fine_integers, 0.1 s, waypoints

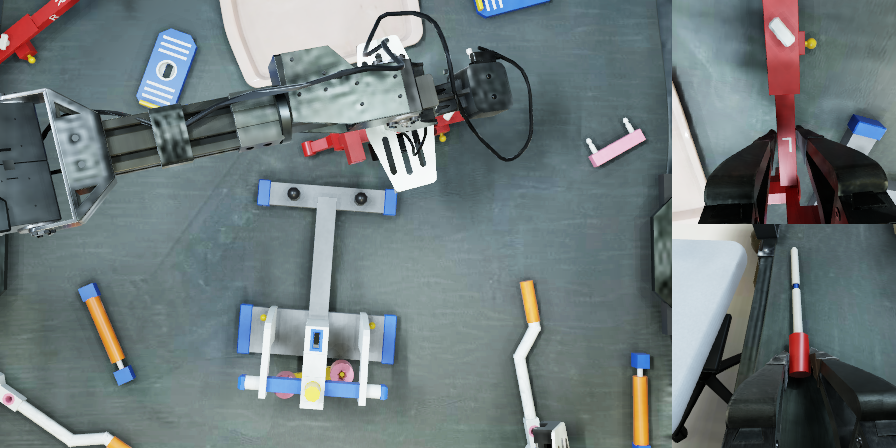R -269 -169 14, -10 85 -52, 99 11 -1, 15. L 138 -61 43, 2 -7 -100, -96 -26 0, 14. Camera 3 6 871, 3 -2 -100, 0 -100 2
-26938,-16898,1361,-14964,-16668,-8295,1456,13758,-6105,4291,24631,-18775,845,1367

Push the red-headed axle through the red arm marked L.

-26659,-16997,4240,-15011,-16691,-8289,292,13606,-6325,7063,24615,-18737,940,80
